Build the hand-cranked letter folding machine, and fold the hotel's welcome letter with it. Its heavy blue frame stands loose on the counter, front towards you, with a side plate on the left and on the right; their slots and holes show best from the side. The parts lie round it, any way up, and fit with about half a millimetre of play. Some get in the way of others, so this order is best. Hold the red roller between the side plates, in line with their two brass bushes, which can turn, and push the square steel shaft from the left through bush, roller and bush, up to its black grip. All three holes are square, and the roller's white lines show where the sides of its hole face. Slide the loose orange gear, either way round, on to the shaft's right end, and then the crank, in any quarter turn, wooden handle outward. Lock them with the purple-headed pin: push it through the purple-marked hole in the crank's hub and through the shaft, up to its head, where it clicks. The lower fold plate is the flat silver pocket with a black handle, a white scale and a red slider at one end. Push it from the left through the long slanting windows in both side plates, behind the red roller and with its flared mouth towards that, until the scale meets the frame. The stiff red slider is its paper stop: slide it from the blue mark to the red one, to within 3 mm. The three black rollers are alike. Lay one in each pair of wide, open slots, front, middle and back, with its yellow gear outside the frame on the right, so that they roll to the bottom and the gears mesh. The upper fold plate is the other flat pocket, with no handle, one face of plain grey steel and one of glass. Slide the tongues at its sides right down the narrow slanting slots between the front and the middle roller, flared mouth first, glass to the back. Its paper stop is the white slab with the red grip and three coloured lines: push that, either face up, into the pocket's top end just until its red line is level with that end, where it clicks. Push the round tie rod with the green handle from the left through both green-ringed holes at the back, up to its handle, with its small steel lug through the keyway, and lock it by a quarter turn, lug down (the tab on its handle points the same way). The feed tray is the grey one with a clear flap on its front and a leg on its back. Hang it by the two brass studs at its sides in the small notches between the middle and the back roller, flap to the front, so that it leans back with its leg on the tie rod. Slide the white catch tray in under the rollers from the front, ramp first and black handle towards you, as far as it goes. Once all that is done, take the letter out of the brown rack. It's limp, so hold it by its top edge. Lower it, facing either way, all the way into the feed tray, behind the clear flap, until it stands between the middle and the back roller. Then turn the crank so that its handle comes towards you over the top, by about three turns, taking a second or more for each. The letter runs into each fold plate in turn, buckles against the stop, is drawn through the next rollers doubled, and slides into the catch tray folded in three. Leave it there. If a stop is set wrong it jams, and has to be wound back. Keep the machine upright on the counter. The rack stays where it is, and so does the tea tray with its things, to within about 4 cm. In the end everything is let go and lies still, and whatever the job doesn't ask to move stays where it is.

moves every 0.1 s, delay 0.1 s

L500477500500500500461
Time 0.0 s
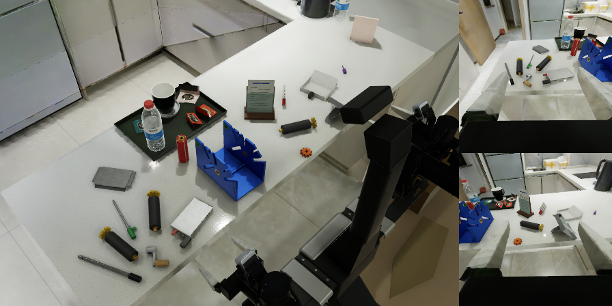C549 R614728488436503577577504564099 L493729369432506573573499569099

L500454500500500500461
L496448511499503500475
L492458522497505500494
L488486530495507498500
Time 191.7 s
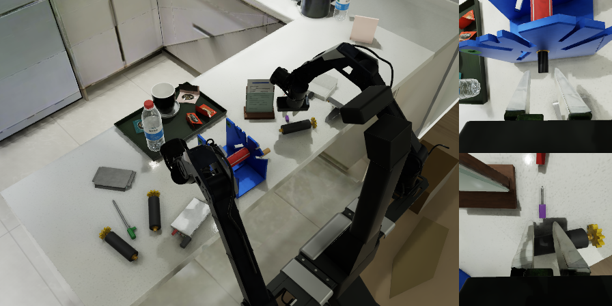C549 R555780538497594534600501506026 L485764459535572560561531427033

R501510503
R501509503
R501508503
R500508503
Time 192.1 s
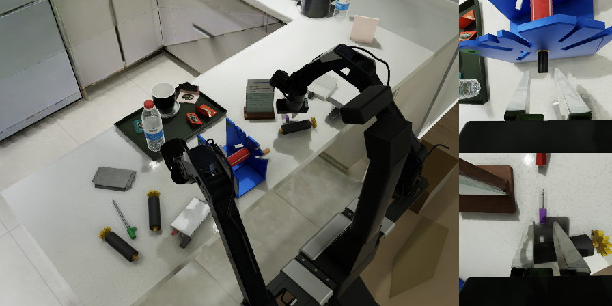C549 R554783539497594534600501506026 L485764459535572560561531427033

R501508503
R500508504
R501506503
R501504502
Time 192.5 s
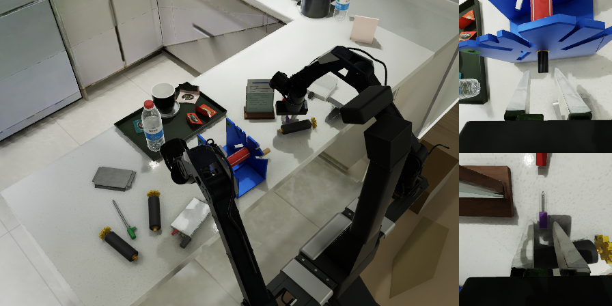C549 R555786540497594534600501506026 L485764459535572560561531427033

hold
hold
hold
hold
R500500501500499500473
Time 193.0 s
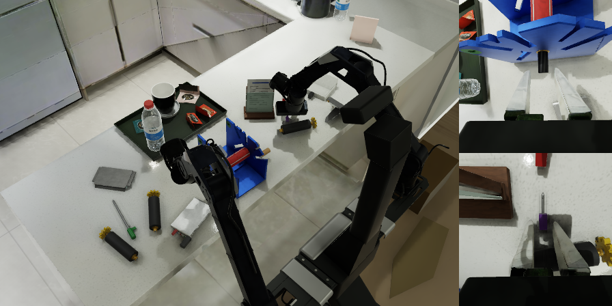C549 R555787540497594534600501506026 L485764459535572560561531427033

R500500500500499500473
R500500500500500500488
R500500500500500500490
R500500500500500500490
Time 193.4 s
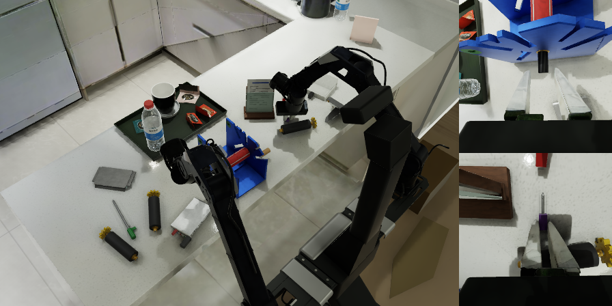C549 R555787541497594534600501507011 L485764459535572560561531427033

R500500500500500500490
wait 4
R500490500 L498496497
R500482500 L497493495
R499479500 L496491495
R497482502 L496492498
R498486501 L498495499
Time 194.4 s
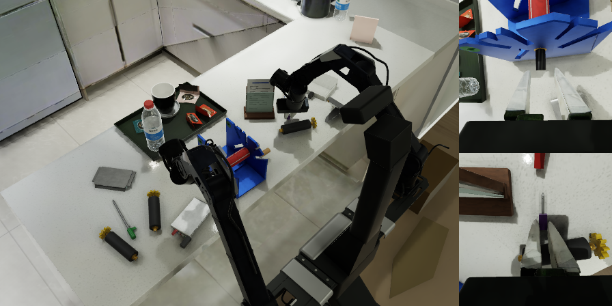C549 R555782540498594533600500507011 L484763458535573559561530426033

R499488500 L498497500
R499488500 L498497500
R498487501 L498498501
R498488500 L498497501
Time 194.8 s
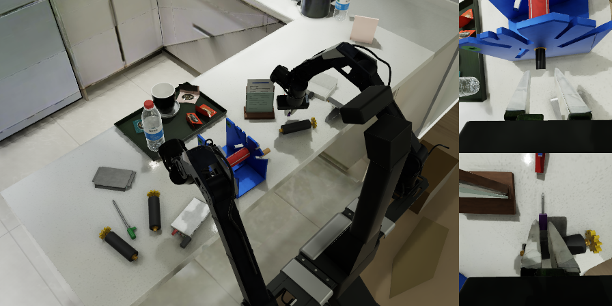C549 R555779540498594533600500507011 L484762457535573559561530426033

R499489500 L499498501
R499489500
R499491500
R499494500
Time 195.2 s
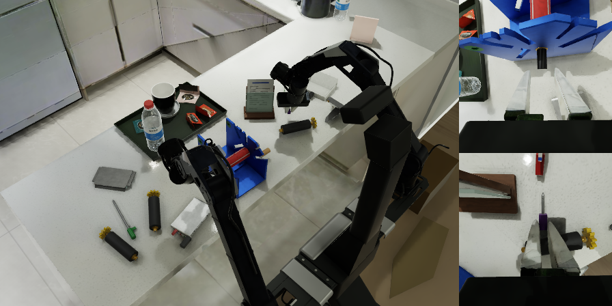C549 R555776541497594533600500507011 L484762458535573559561531427033

R499496500
R499497500
R499497500
R499498500
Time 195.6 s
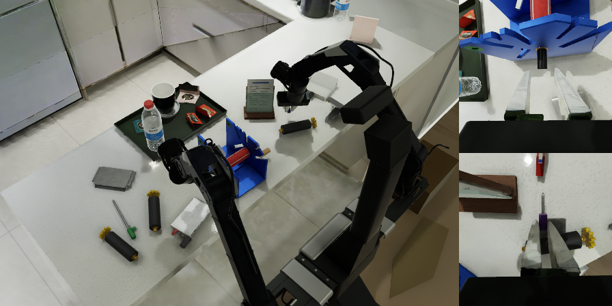C549 R555775541497594534600500507011 L484762458535573559561531427033

R499498500
hold
hold
hold
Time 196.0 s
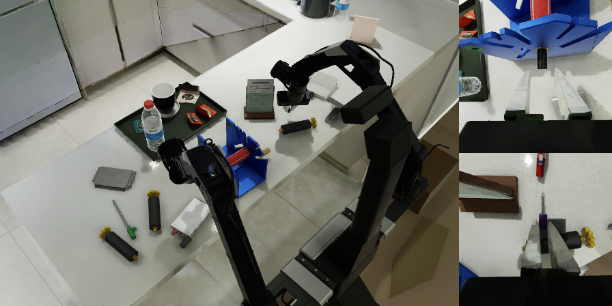C549 R555775541497594534600501507011 L484762458535573559561531427033

hold
L504509506
L508516512
L511520513
L512520510
L508515508
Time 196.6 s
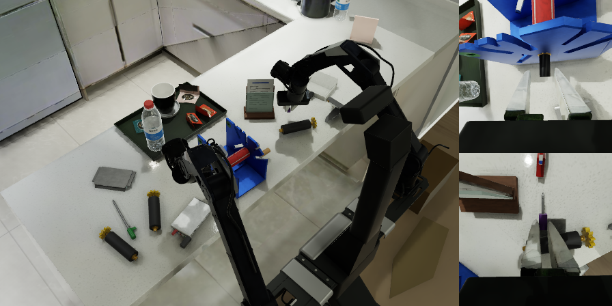C549 R555775541497594534600501506011 L486766462535572560561531427033

L505509504
L505508504
L505508505
L506509505
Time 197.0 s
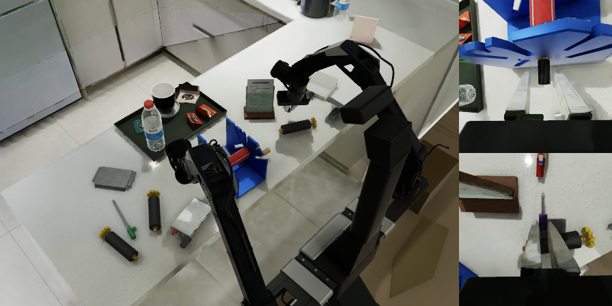C549 R555775541497594534600501506011 L487769463535572560561531427033

L505509505
L505508505
L505508505
L504506503
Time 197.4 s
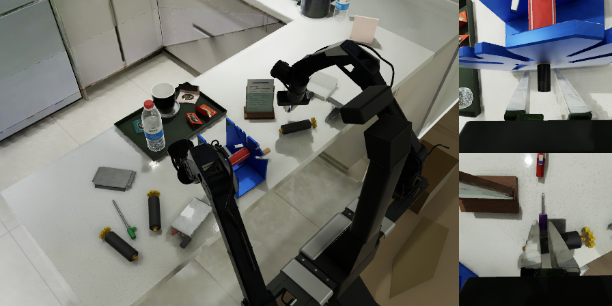C549 R555775541497594534600501506011 L488771465535572560561531427033

L503504502
L502502501
L502502501
L502502501
L502502501
L501502500
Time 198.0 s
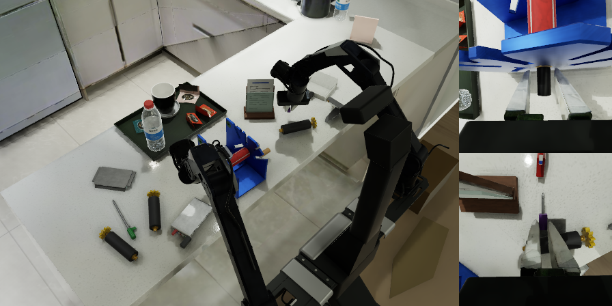C549 R555775541497594534600501506011 L489772466535572559561531427033

hold
hold
hold
L501501500500500500472
L500500500500500500472
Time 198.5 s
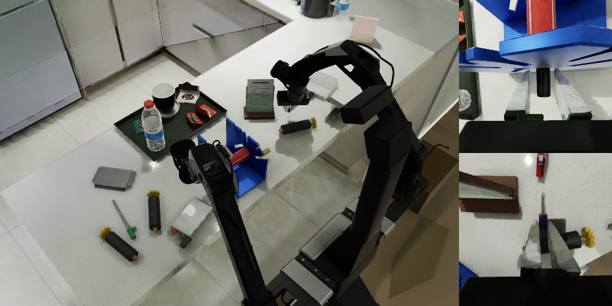C549 R555775541497594534600501506011 L489772466535572559561531427020

L500500500500500500486
L500500500500500500490
L500500500500500500490
L500500500500500500490
hold
hold
L501500501
L502500501
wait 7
R507487493494504501490
R514474486487509502490
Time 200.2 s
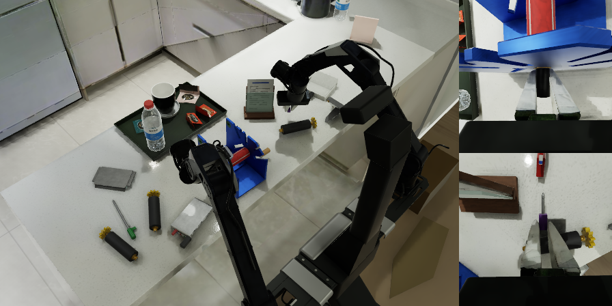C549 R555774540497595532600501506011 L489772466535573559561530427017

R510468486486510504490
R503471488487510506490
R493482485487510508490
R487489485487510509490
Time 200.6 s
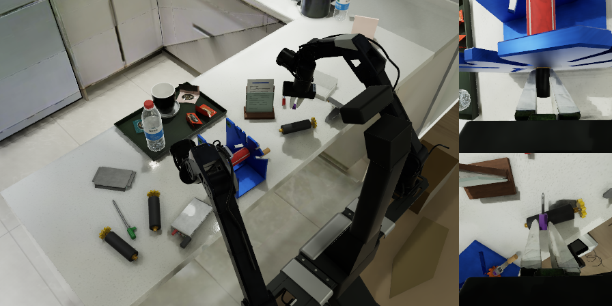C549 R557764533494599513599508491011 L489772466535573559561530427017

R485493485487510508490
R485495485486510507490
R485495484486509507490
R485494485486510507490
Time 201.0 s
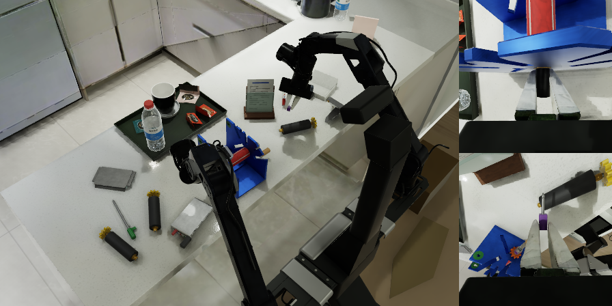C549 R551760526482598495595516474011 L489772466535573559561530427017

R486494485485510506490
R486494485485509505490
R485495485485509504490
R485495485485509504490
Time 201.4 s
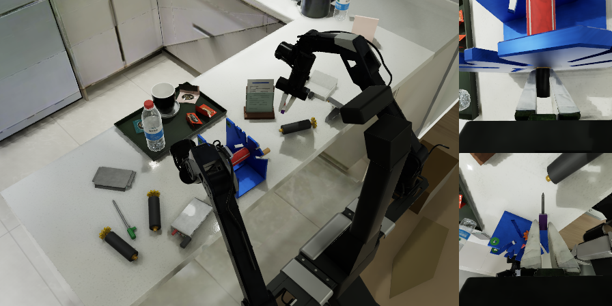C549 R544756518470592476588516455011 L489772466535573559561530427017

R485494485484509504490
R485494484484509503490
R485495484484508503490
R485495484484508503490
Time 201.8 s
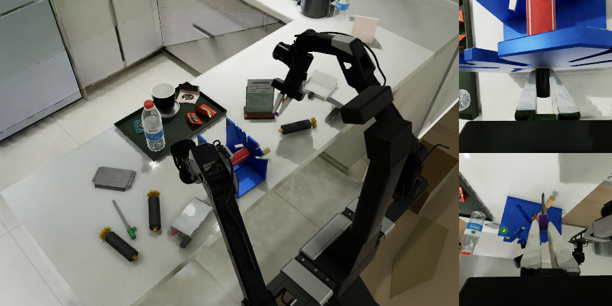C549 R538753512461583460580509440011 L489772466535573559561530427017

R485495484483508501490
R485495483483507501490
R484495483483506501490
R485495483483506501490
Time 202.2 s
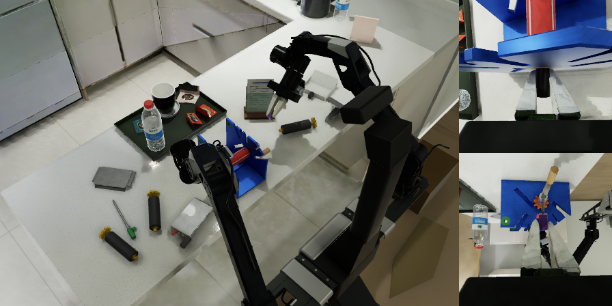C549 R533750506454572447573496431011 L489772466535573559561530427017

R485495483483506500490
R485495483483506499490
R484496483482505499490
R484496484482504500490
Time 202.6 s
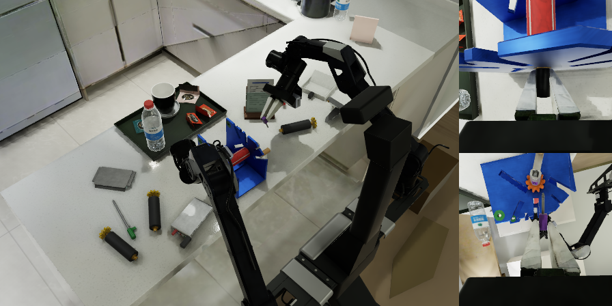C549 R526746498448554434565475428011 L489772466535573559561530427017

R483504489483505500490
R482511493484506501490
R489512496491504501490
R494513498495503500490
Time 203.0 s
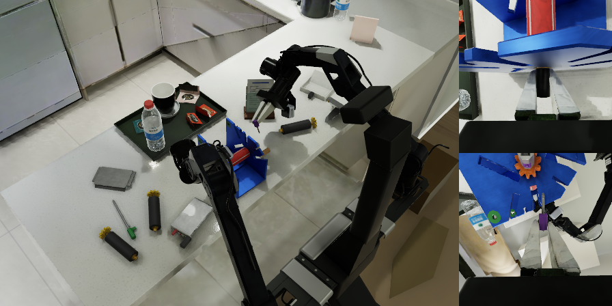C549 R520748496443540429560461430011 L489772466535573559561530427017

R493510500495503501490
R493509501495502502490
R495509500496502501490
R495509500497502501490
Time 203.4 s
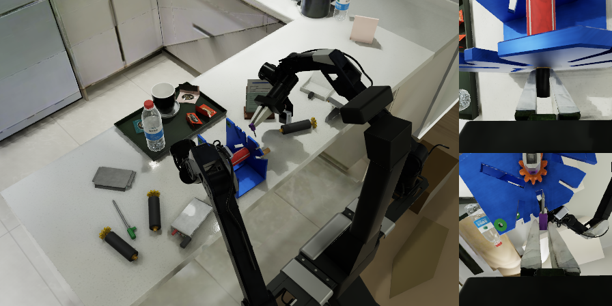C549 R517751496439534429557457430011 L489772466535573559561530427017

R496509500497502501490
R496508500497501501490
R496508500497501500490
R497506501
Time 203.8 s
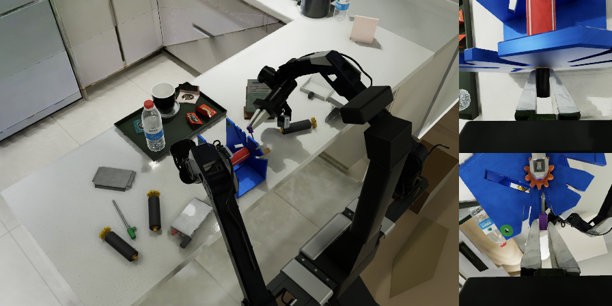C549 R516753497437531429555454431011 L489772466535573559561530427017

R499505500
R499504499
R499502499
hold
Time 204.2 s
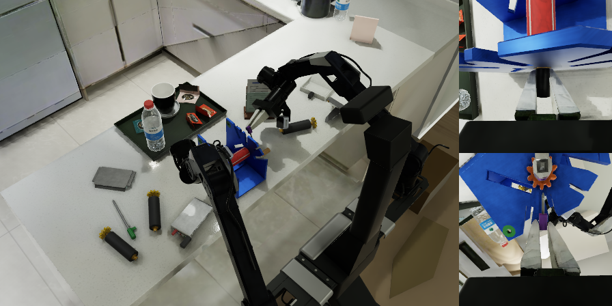C549 R515754497436531429555454431011 L489772466535573559561530427017

R500502499
hold
hold
hold
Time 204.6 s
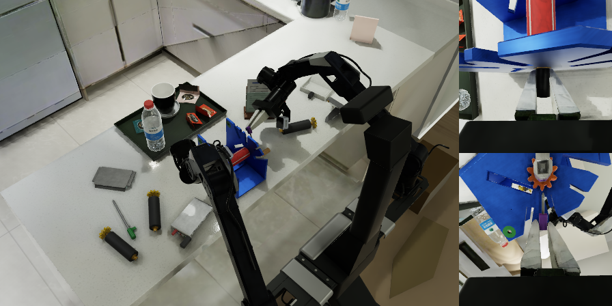C549 R515755497437531429555454431011 L489772466535573559561530427017

hold
R501502499500501501490
R502505499
R504506498499501501490
R503503498
R503503499
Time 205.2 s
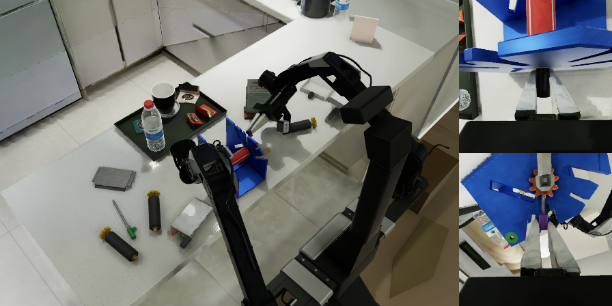C549 R516758496436529429555453431011 L489772466535573559561530427017

R502502499
R502503499
R502504499
R502503499
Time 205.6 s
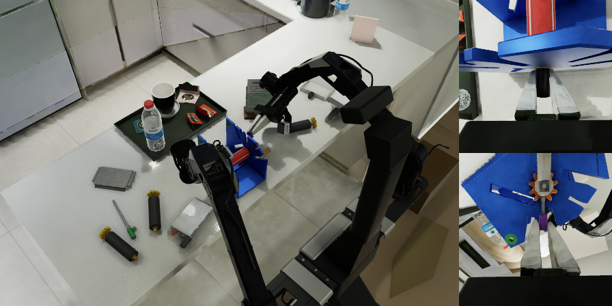C549 R517759495435529429555454431011 L489772466535573559561530427017

hold
hold
hold
hold
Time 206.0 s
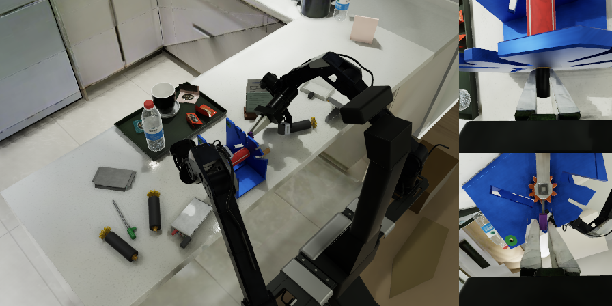C549 R517759495435529429555454431011 L489772466535573559561530427017

R501503499502500502490
R503506496503500503490
R503506496
R501506496502498497490
R499507496503497493490
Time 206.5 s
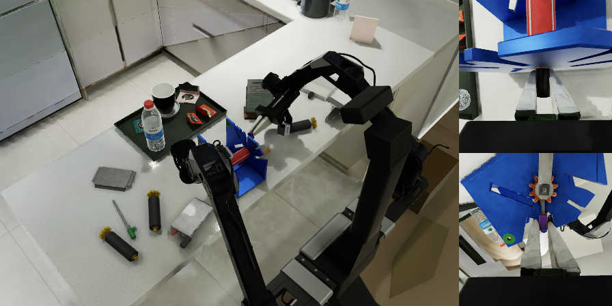C549 R517759495434529430557459429011 L489772466535573559561530427017

R499507497500497492490
R499505498498498494490
R500505499495500496490
R500506500494502499490
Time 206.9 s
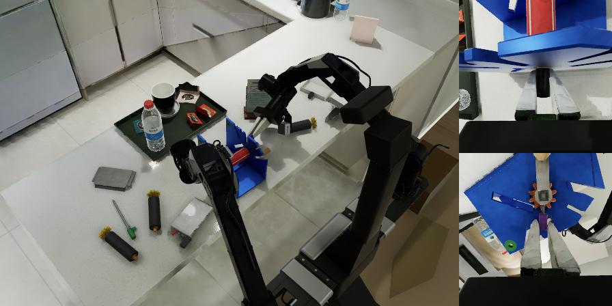C549 R517761494439534429555454431011 L489772466535573559561530427017

R501505500495502502490
R502504499498502504490
R502502498502501504490
R502501497505500505490
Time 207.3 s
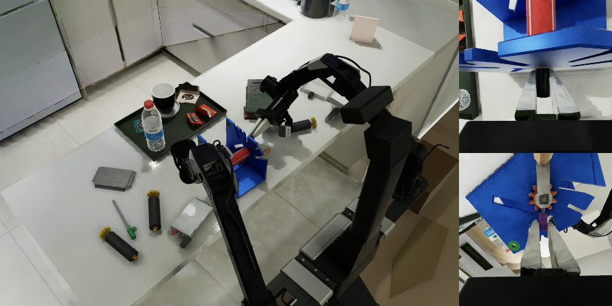C549 R518762494435528429555452431011 L489772466535573559561530427017

R501501497505499502490
R500501497506498499490
R499501498502499497490
R498500500497500496490
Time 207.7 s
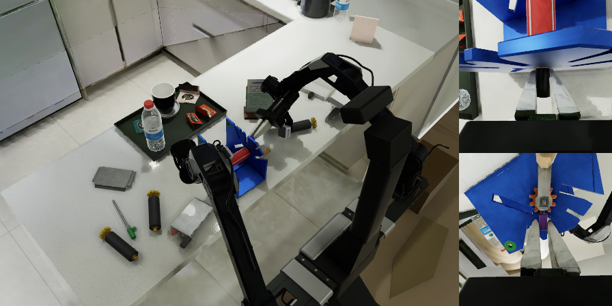C549 R518762494436531430556457429011 L489772466535573559561530427017

R499501501497500498490
hold
hold
hold
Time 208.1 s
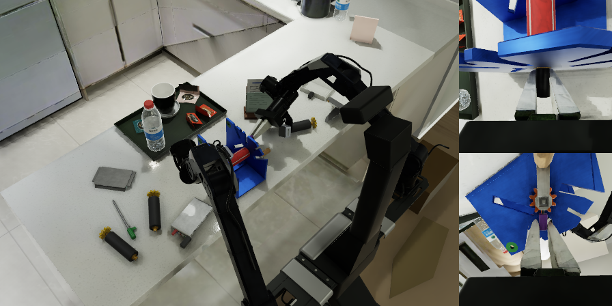C549 R518762494437531429555454430011 L489772466535573559561530427017

hold
R501504498502499499490
R502507496503497498490
R501508497500498496490
R501508498495500494490
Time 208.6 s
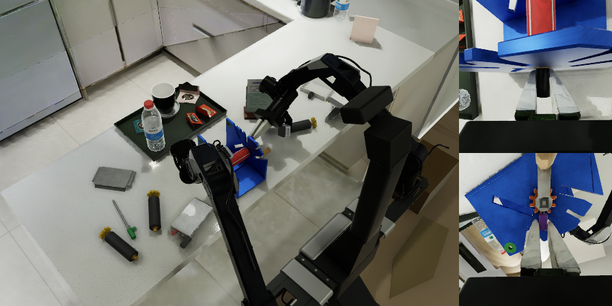C549 R518763493438533429557456430011 L489772466535573559561530427017

R502508498494502498490
R503508498494503502490
R504508497499502504490
R504507496503502506490
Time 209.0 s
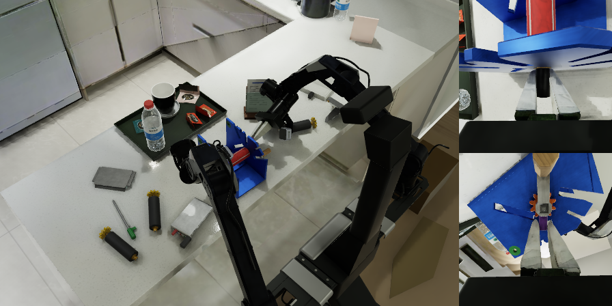C549 R518764493436526428555451432011 L489772466535573559561530427017

R503507495505500503490
R502507495507498501490
R501507496506497496490
R501507496505497492490
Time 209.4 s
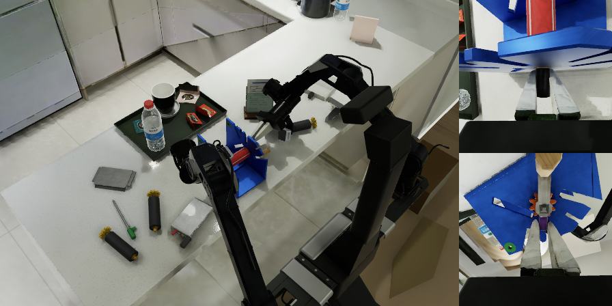C549 R519764493435529430559460429011 L489772466535573559561530427017

R500508497500498490490
R500508498496499491490
R501507499496500496490
R502507498497502501490
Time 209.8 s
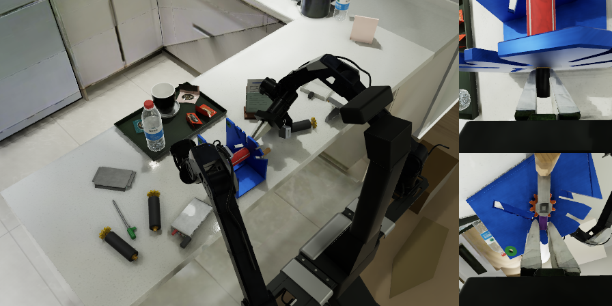C549 R518764493438533428556455431011 L489772466535573559561530427017

R503507498
R503507497
R502507497
R502507497
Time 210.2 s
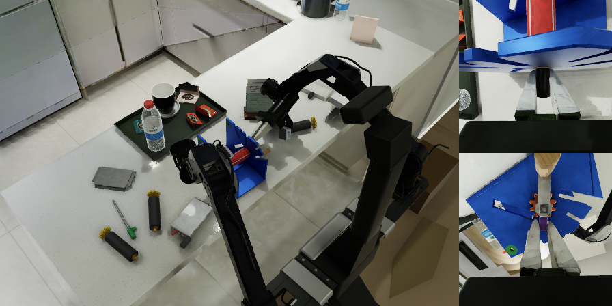C549 R518764493436530429557455431011 L489772466535573559561530427017

R502507497
R502507497
R502506498
R502506498
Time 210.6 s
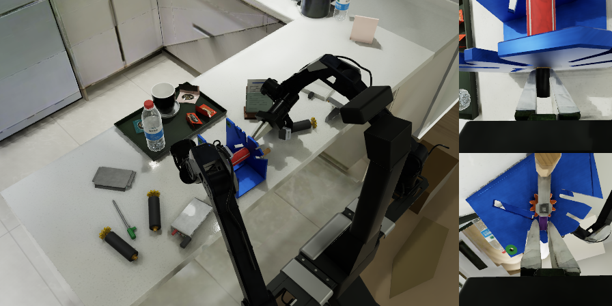C549 R518764493436530429557456430011 L489772466535573559561530427017

R502506498
R501506498
R501506498
R502506498
R501506498
R501506498
R501506498
R502506498
R501503499500500499514 L500500501500501500518
R500501500500500500512 L500500501500500500518
R499500500499500501508 L500500500500500500512
R498492503500501503500 L496500497
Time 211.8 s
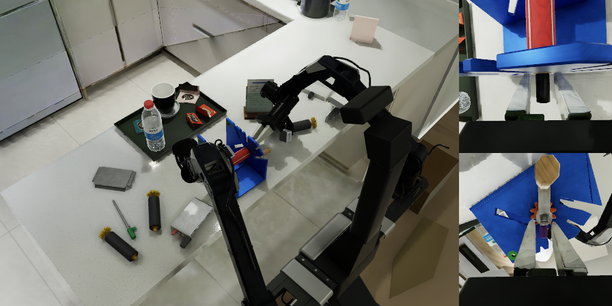C549 R519767492437532429555454431022 L490773467535573559560531426033

R506482513500501503500 L491490490
R514474522501500504500 L488482483
R517468530500502504500 L484475480
R518467533499503502500 L484473480
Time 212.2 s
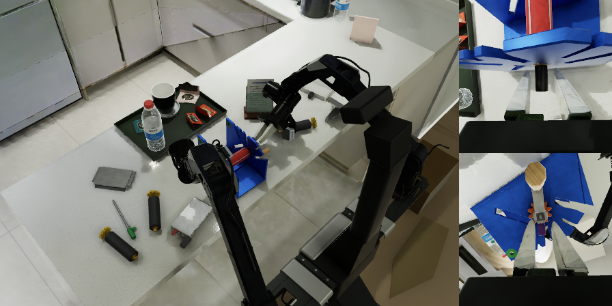C549 R524764496438532428556454432023 L487767462535572559560531426033

R509476523500502503500 L490484487
R500485513500502503500 L495495494
R498492505500501503500 L498501498
R498492503500501503500 L499502498
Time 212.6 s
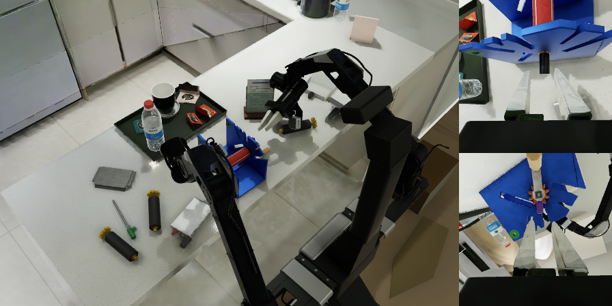C549 R527760501437532429555454431023 L485763460534572560561532427033

R498490504500501503500 L499501498
R498489504501501504500 L499501498
R498492504501501503500
R499494503
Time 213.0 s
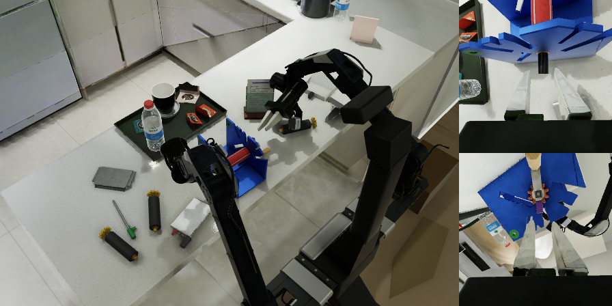C549 R527759501437531429556454431023 L485763459535572560561531427033

R500497502
hold
hold
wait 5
L493501487496496499540
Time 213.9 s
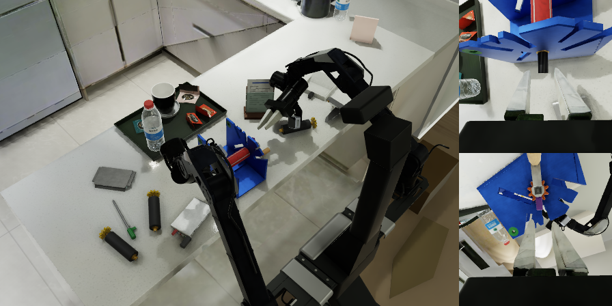C549 R527758501436530429556454431023 L485763459535572560561531427033

L485502474493493498540
L482501469492491498540
L481500469491491499528
L482501468490491498515
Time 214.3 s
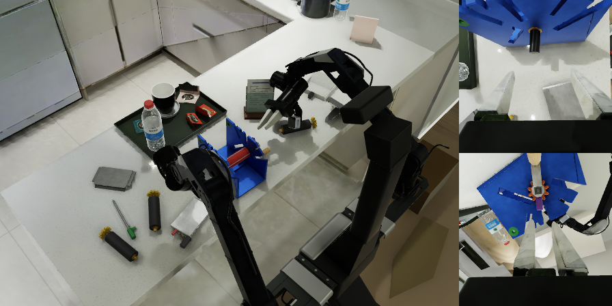C549 R527758501436530429556454431023 L479764448531578555568521430091

L483501471491491498505
L482501470492491498500
L483501470492492498500
L483501471492492499500
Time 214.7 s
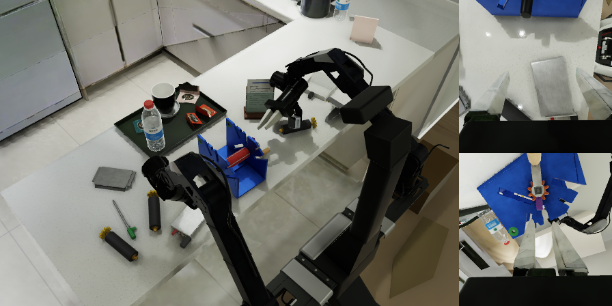C549 R527758501436530429556454431023 L472765436528583548577511437095

L489501482495495500500
L492500486496496500500
L492500486496496499500
L491500486496496499500
